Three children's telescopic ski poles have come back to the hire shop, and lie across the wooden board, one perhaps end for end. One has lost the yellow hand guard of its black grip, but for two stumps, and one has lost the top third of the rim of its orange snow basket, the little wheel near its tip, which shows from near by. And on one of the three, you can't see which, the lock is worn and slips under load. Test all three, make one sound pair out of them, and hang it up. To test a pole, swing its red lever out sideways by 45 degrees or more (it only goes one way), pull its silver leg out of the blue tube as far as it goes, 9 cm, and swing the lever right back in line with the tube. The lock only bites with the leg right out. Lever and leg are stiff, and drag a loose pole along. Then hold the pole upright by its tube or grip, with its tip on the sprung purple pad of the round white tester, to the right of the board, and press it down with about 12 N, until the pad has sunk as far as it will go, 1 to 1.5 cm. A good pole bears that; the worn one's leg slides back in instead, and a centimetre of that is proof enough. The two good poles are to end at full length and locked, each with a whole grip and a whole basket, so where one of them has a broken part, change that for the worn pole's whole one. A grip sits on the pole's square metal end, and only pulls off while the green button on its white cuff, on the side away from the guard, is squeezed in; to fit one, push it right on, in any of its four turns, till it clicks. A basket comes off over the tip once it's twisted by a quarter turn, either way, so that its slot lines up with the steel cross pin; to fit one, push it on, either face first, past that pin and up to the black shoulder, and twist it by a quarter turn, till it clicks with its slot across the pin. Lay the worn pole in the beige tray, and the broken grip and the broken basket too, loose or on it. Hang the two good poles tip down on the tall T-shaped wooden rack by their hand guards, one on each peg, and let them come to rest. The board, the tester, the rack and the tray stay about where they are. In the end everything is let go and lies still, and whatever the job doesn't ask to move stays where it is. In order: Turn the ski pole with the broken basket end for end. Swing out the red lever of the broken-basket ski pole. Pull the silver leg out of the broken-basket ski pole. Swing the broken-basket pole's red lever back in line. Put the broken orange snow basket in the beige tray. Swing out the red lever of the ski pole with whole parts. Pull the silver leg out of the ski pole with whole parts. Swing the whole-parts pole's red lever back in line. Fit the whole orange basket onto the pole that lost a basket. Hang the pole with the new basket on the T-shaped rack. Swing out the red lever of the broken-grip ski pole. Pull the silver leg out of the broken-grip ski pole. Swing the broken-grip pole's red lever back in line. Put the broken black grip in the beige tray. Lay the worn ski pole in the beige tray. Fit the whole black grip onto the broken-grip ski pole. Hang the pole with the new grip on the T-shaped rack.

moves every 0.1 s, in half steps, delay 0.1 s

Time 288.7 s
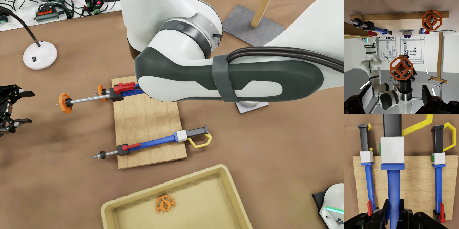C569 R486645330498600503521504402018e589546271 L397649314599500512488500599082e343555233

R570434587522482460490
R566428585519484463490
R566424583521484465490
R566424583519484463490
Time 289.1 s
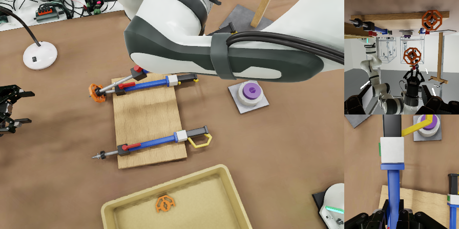C569 R499633345521596517534510406018e587548272 L397649314599500512488500599082e343555233

R566428585522482463490
R567430587520482462490
R570430589522482463490
R569430588520482462490
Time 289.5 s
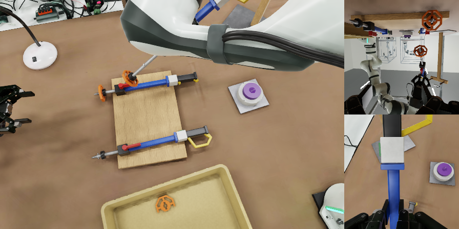C569 R516615365544582537550511414018e584551274 L397649314599500512488500599082e343555233

R570434589522480460490
R570436589523482462490
R573442592523480462490
R575446593522480460490
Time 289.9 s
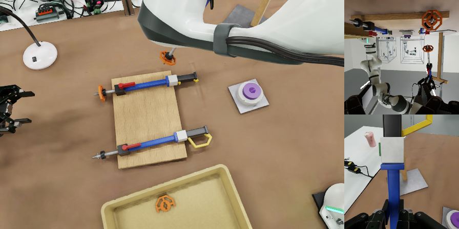C569 R530601384558561554564507424018e585551274 L397649314599500512488500599082e343555233

R572464588522480463490
R561482579521482465490
R557510572518482468490
R555524570517484469490
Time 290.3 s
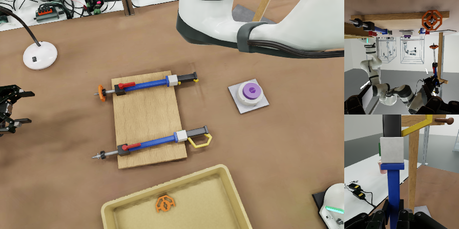C569 R545595402563536569574499433018e588549274 L397649314599500512488500599082e343555233

R548536564515484474490
R543538557516486476490
R528528538512488484490
R520520529508492488490
